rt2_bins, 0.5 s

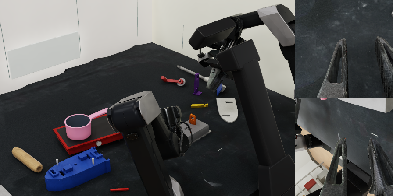R 323 -183 147, -7 72 -69, -17 -69 -70, 24. L 272 125 74, 73 -31 -60, -33 -94 8, 30. Camera -491 881 843, 64 -60 -49, -68 -73 0

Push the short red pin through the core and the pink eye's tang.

0 128 128 128 128 128 128 186 120 152 128 133 136 199 174
